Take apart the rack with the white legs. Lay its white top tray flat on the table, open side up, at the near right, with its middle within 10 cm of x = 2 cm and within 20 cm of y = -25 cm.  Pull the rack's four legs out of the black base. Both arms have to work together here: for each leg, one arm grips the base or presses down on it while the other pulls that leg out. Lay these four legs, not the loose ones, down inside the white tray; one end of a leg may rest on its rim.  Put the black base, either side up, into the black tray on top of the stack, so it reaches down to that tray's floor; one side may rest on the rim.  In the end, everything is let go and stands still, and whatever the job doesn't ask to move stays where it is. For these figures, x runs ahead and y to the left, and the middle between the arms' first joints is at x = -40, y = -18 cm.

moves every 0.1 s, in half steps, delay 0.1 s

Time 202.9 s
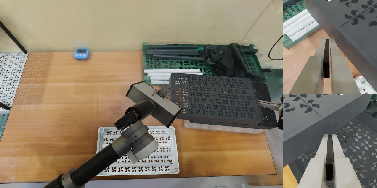C565 R616639310443565551570506571000e687585189 L534640316545572553577498436000e435606219

R589506501486500503500e504494499 L598494500487500502500e566454556
R585504502487502504500 L595492500489502503500
R567512504492500503500 L575500501493502501500
R545522502493500501500 L555512501494500500500
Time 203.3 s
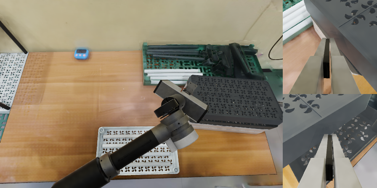C565 R634642310442568545570514570000e688583189 L552640317544577546577494437000e448599227

R520532500 L530528498e509480523
R503538500 L511536497e489492520
R493532499 L501532501
R493524499 L503522500
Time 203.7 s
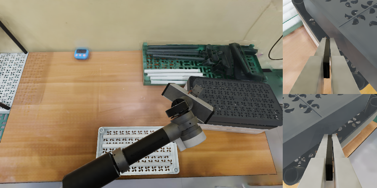C565 R637649311442569544570515569000e687584190 L556648316544578545577493437000e450596230

R496514499 L503512497
R496508499 L503506497
R494502500 L504502499
R494500500
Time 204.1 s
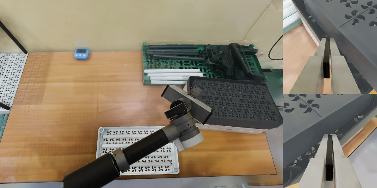C565 R637651311442569544570515569000e686585190 L555649317544578545577493437000e450596230

L504498499
R496500499 L504498499
R496498499
R496498499 L504498499
R494498500 L504498499
R496500499 L504498499
R499500499 L501498499
R500498500 L499498499
R504500499 L494498500
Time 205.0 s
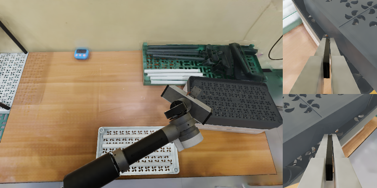C565 R637651310442569544570515570000e686585190 L555649317544577545577493437000e450596230

R508500497 L489498500
R513500498 L486500500
R516500498 L486500500
R521482493 L474476495
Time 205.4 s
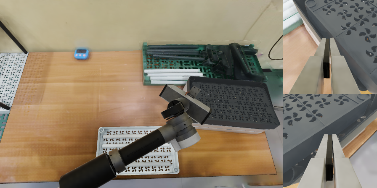C565 R637651310441568543569516571000e687584189 L554648317546577545577492436000e447597229

R527464487 L465452490
R531448480500500500514 L453440482500502500518
R529438473500500500510 L443432472500502500518
R521426459500500500537 L432428467500500500536
